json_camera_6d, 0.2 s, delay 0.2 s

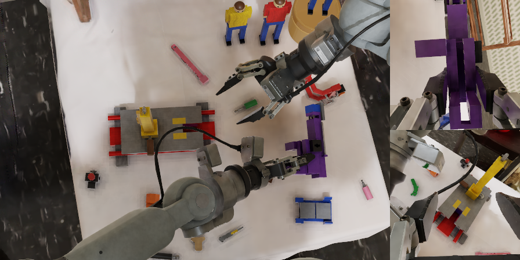R 65 -42 1167, -74 45 50, -59 -80 -16, 66. L 227 59 1304, 81 -22 55, 52 -18 -84, 29. Camera 1359, 0 -24 -97
{"right": {"position": [0.065, -0.042, 1.167], "rotation": [-0.327, 0.407, -0.853, -0.585, -0.796, -0.156], "gripper": 0.066}, "left": {"position": [0.227, 0.059, 1.304], "rotation": [-0.282, -0.959, 0.030, 0.517, -0.178, -0.837], "gripper": 0.029}}

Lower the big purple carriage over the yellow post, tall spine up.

{"right": {"position": [0.059, -0.034, 1.163], "rotation": [-0.350, 0.269, -0.897, -0.564, -0.825, -0.027], "gripper": 0.054}, "left": {"position": [0.178, 0.062, 1.292], "rotation": [-0.270, -0.960, -0.078, 0.517, -0.076, -0.853], "gripper": 0.000}}
